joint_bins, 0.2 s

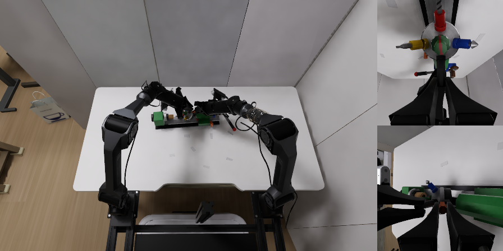R joints 23 118 -74 69 31 -31, 417 -13 125, 31 68 -67, 9 -72 -69, 10. L joints -18 124 -91 -53 54 -83, 416 22 142, 6 -70 -71, 100 8 1, 11. Camera -126 32 1012, 46 0 -89, 0 -100 0

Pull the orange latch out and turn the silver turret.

128 128 128 128 128 127 0 128 128 128 128 128 128 0
